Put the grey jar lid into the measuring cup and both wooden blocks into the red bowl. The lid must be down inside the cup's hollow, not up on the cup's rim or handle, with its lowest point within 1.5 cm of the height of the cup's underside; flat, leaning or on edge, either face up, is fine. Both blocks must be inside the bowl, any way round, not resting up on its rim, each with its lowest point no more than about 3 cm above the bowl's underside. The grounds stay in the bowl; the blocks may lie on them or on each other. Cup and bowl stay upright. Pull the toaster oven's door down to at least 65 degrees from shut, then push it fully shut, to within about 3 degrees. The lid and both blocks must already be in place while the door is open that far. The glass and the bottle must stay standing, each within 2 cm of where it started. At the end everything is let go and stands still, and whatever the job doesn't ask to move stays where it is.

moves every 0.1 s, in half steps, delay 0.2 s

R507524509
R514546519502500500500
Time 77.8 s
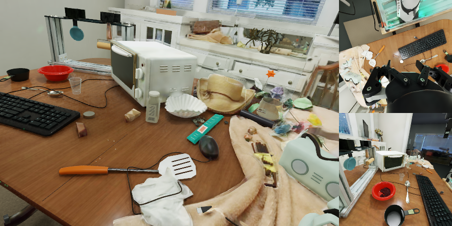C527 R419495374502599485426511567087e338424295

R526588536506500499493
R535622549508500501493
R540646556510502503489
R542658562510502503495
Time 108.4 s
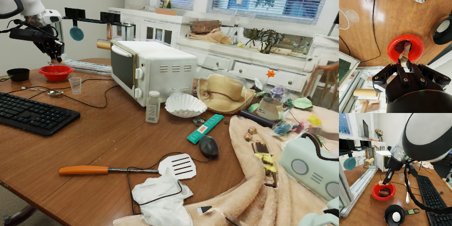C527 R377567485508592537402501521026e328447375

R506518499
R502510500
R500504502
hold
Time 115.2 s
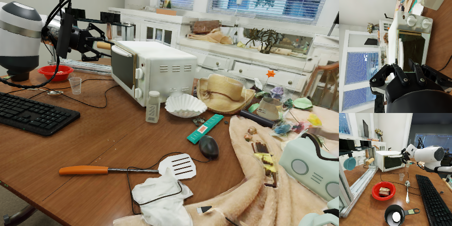C527 R453541452588527539477596485044e308495384

R516516519500500500480
R507516513500500502480
R503514510500500502460e509494505
R503514508500502502468
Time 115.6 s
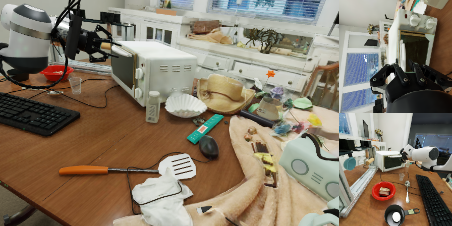C527 R456542453588527539477596485032e311497387

R496510504500502502477
R494504503500502500486
R477508492500502500488
R462514482502502498488
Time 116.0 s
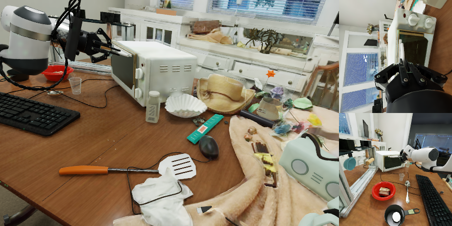C527 R456543453588527539477596485012e311497387

R445522471502502496488
R430528465504500496490
R426534461504500496490
R428538463504502496490
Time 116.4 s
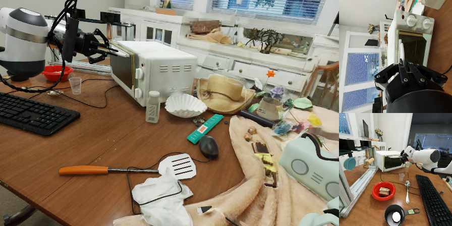C527 R452544451589525539479597486013e307500384

R437538470
R445534475
R462526486504502502540
R473518493504500502540
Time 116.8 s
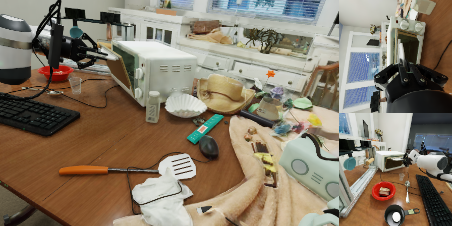C527 R444548446589522539482597486015e299506377

R482512498504500504540
R492508497502502502540e496490496
R499506494502504502540
R501508494500504502540
